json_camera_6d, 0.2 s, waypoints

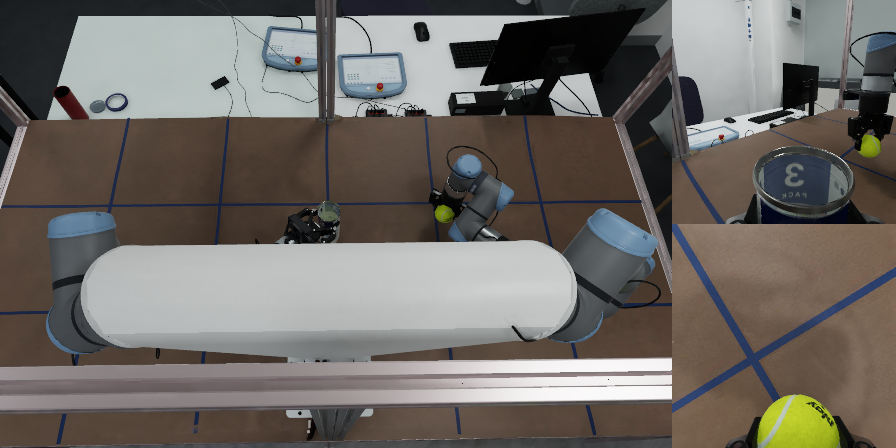R 386 -40 1705, 0 44 90, 87 44 -21, 68. L -20 -26 1572, 68 -52 52, 72 63 -30, 73. Camera 1575, 1 -44 -90
{"right": {"position": [0.386, -0.040, 1.705], "rotation": [0.491, -0.783, 0.383, 0.871, 0.443, -0.211], "gripper": 0.068}, "left": {"position": [-0.020, -0.026, 1.572], "rotation": [0.173, -0.572, -0.802, 0.717, 0.631, -0.296], "gripper": 0.073}}

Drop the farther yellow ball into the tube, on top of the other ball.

{"right": {"position": [0.387, -0.040, 1.703], "rotation": [0.491, -0.783, 0.382, 0.871, 0.444, -0.209], "gripper": 0.028}, "left": {"position": [-0.021, -0.026, 1.572], "rotation": [0.174, -0.573, -0.801, 0.717, 0.631, -0.296], "gripper": 0.033}}
